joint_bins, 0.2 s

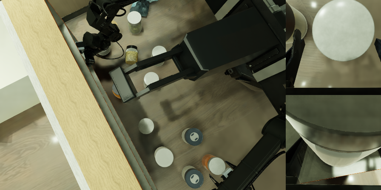R joints 1 103 -63 -83 -9 4, 518 -345 158, 86 -13 -50, -15 -99 0, 96. L joints 44 121 -39 -52 -76 100, 143 470 114, 12 -54 -83, -98 -20 -1, 100. Camera 382 118 1055, -8 -16 -98, -89 46 0

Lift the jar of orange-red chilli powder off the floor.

128 119 157 117 134 124 244 116 135 129 101 139 108 254
